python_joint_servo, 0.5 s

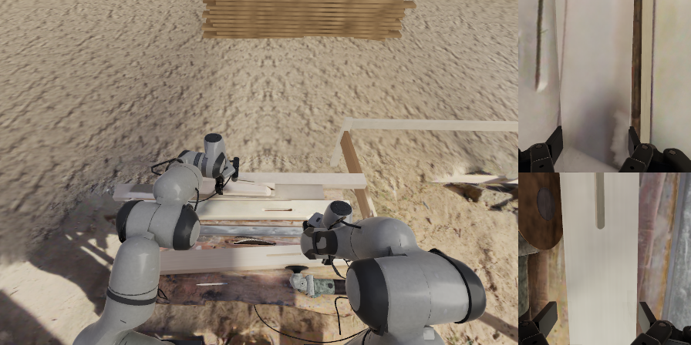R joints 32 1 -30 -156 0 156 -93, 400 -291 66, 0 0 -100, 100 7 0, 88. L joints -13 47 3 -80 -2 128 80, 722 168 66, 0 0 -100, -100 0 0, 70. Camera -53 -33 1150, 63 1 -78, 3 -100 1
right.servo_j([0.551, 0.016, -0.519, -2.717, 0.003, 2.718, -1.629])
right.gripper.move(0.088)
left.servo_j([-0.228, 0.814, 0.056, -1.402, -0.042, 2.230, 1.391])
left.gripper.move(0.070)

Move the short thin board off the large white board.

left.servo_j([-0.228, 0.801, 0.056, -1.406, -0.039, 2.222, 1.389])
left.gripper.move(0.029)
